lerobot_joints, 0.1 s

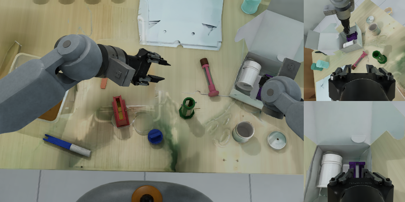R joints 3 31 -67 87 124 -14 49, 576 -394 46, 46 -19 -87, -37 -93 0, 21. L joints -2 -49 37 -101 -6 15 58, 512 -41 261, 22 -64 -74, -76 37 -54, 40. Camera 91 -19 1251, 32 1 -95, 3 -100 0
{"right_j1.pos": 3.0, "right_j2.pos": 31.2, "right_j3.pos": -67.1, "right_j4.pos": 87.5, "right_j5.pos": 124.0, "right_j6.pos": -14.2, "right_j7.pos": 48.9, "right_grip.pos": 21, "left_j1.pos": -2.4, "left_j2.pos": -49.3, "left_j3.pos": 37.2, "left_j4.pos": -101.0, "left_j5.pos": -6.4, "left_j6.pos": 15.4, "left_j7.pos": 57.9, "left_grip.pos": 39}

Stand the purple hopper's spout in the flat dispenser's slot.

{"right_j1.pos": 2.9, "right_j2.pos": 31.4, "right_j3.pos": -67.3, "right_j4.pos": 87.3, "right_j5.pos": 123.6, "right_j6.pos": -14.3, "right_j7.pos": 48.4, "right_grip.pos": 0, "left_j1.pos": -2.4, "left_j2.pos": -49.3, "left_j3.pos": 37.2, "left_j4.pos": -101.0, "left_j5.pos": -6.4, "left_j6.pos": 15.4, "left_j7.pos": 57.9, "left_grip.pos": 39}
